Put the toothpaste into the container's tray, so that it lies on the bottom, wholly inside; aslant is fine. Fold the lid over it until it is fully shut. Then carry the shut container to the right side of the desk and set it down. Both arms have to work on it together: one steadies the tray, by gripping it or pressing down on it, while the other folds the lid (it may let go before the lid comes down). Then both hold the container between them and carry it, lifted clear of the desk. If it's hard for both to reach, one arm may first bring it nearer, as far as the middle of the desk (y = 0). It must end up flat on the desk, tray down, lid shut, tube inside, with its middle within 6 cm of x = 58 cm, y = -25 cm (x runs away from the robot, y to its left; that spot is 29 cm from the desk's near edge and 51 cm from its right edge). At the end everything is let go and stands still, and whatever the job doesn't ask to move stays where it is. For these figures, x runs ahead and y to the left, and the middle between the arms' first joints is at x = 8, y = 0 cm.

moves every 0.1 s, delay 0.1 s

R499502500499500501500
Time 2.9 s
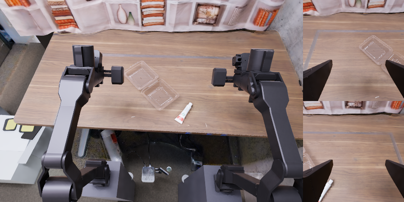C560 R575642366505564577600498496086 L447644368505568573600498495086

R495508502497502503500
R488516503495503505500
R482524504492505508500
R477531503489507509500
R473536502488509510500
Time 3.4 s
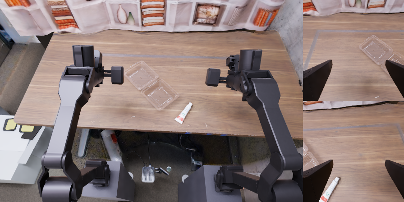C560 R569650367503571571599505491086 L447644368505568573600498495086

R470540499487510509500
R468542496486512508500
R468543493485513506500
R468544489486513505500
R470543485487513503500
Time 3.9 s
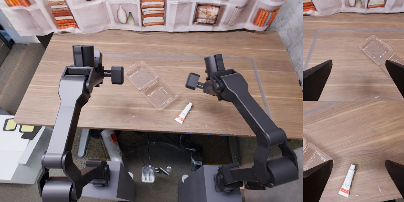C560 R554671365504586551594514469086 L447644368505568573600498495086

R472540484488514501500
R475535483490513499500
R478531483493511497500
R483527483494510497500
R487522486496508497500
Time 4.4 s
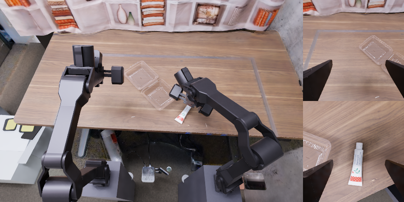C560 R541689356514593534585506448086 L447644368505568573600498495086

R491516489497506497500
R495509494499504498500
R498503498
hold
hold
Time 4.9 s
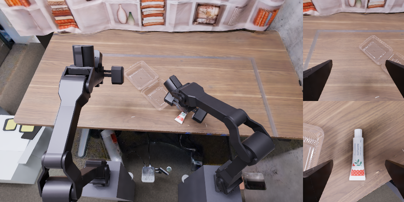C560 R538695352520594530581502441086 L447644368505568573600498495086

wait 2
L501502502500499499500
L503507506498498497500
L506513512496495493500
L509519517495492490500
L514526521494490488500
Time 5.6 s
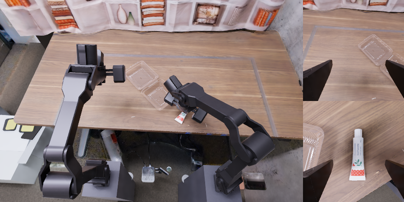C560 R538695352519594530581502441086 L449648371506571571600492500086

L516533523493488486500
L518538523492486485500
L521541522491485485500
L522544521490484486500
L522544518491484487500
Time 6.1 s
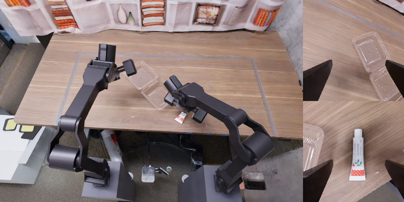C560 R538695352520594530581502441086 L458667381507579561592472526086

L522544515492484488500
L521542512492485489500
L519539508493487491500
L515532506495489493500
L511524504496491495500
